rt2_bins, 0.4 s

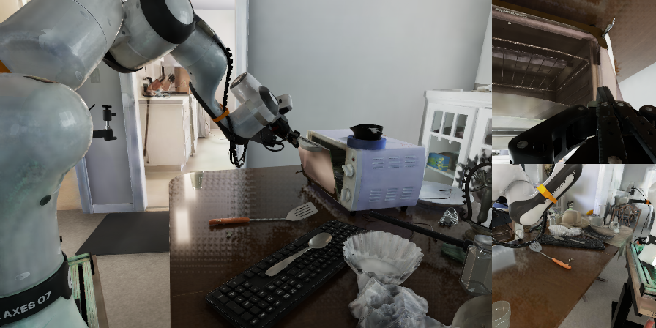R 792 388 161, 75 6 -66, -6 100 2, 0. Camera 93 -439 394, 49 83 -28, 86 -50 1

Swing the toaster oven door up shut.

0 143 123 128 128 128 128 254
